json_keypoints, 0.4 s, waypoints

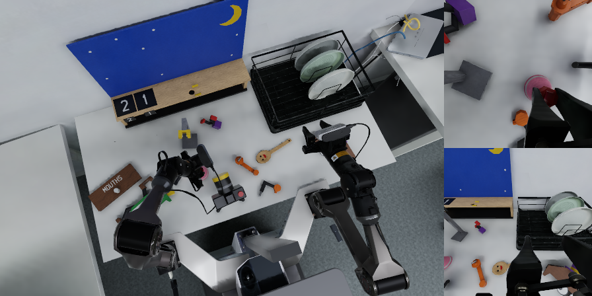R 219 -293 267, 88 1 -47, 2 -100 1, 51. L 249 90 54, 5 -34 -94, -99 -15 0, 27. Camera 23 72 1080, 26 -8 -96, -32 -95 0
{"right": {"points": [113.0, -293.5, 322.9, 218.5, -257.0, 266.1, 219.5, -328.1, 266.9]}, "left": {"points": [242.5, 130.3, 166.9, 225.2, 86.4, 54.1, 271.9, 93.4, 54.1]}}

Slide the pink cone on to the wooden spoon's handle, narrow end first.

{"right": {"points": [113.0, -293.0, 322.8, 218.5, -256.5, 266.0, 219.4, -328.3, 266.9]}, "left": {"points": [241.8, 131.1, 226.6, 238.7, 88.4, 114.1, 258.5, 91.4, 114.1]}}
